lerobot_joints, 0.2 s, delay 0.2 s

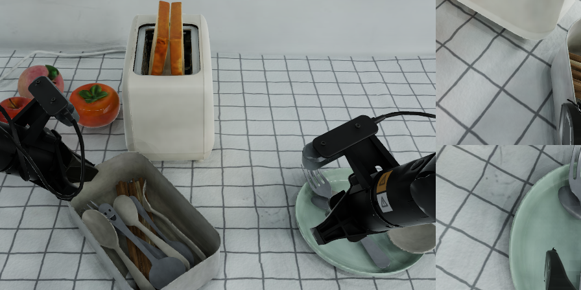R joints 26 97 -52 -21 17 16, 367 -138 75, 51 14 -85, 47 -87 14, 22. L joints 3 115 -69 -65 39 104, 452 199 56, 41 -53 -74, -79 -62 1, 2. Camera 12 30 520, 73 -2 -68, -1 -100 2
{"right_j1.pos": 26.2, "right_j2.pos": 97.1, "right_j3.pos": -52.2, "right_j4.pos": -21.2, "right_j5.pos": 16.8, "right_j6.pos": 16.5, "right_grip.pos": 22, "left_j1.pos": 3.5, "left_j2.pos": 115.1, "left_j3.pos": -69.0, "left_j4.pos": -65.0, "left_j5.pos": 39.1, "left_j6.pos": 104.1, "left_grip.pos": 2}

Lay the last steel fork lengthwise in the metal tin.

{"right_j1.pos": 20.8, "right_j2.pos": 93.8, "right_j3.pos": -44.7, "right_j4.pos": -34.2, "right_j5.pos": 8.8, "right_j6.pos": 26.1, "right_grip.pos": 23, "left_j1.pos": 3.5, "left_j2.pos": 115.1, "left_j3.pos": -69.0, "left_j4.pos": -65.0, "left_j5.pos": 39.1, "left_j6.pos": 104.1, "left_grip.pos": 0}
